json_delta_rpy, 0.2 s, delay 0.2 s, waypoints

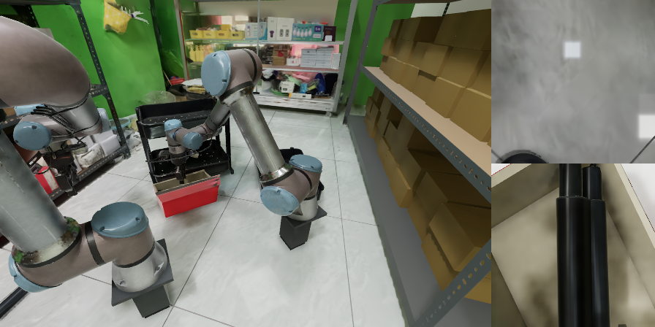R 482 73 154, 0 0 -100, 91 -41 0, 42. L 360 476 321, 0 -1 -100, -100 0 0, 87. Camera -499 191 835, 76 -38 -53, -44 -90 0

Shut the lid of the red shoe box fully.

{"right": {"position": {"x": -37.8, "y": 8.6, "z": 43.2}, "rotation": {"roll": -0.1, "pitch": -2.2, "yaw": -12.4}}, "left": {"position": {"x": -0.1, "y": -0.1, "z": -0.1}, "rotation": {"roll": 0.1, "pitch": -0.1, "yaw": 0.1}, "grip": 1.00}}
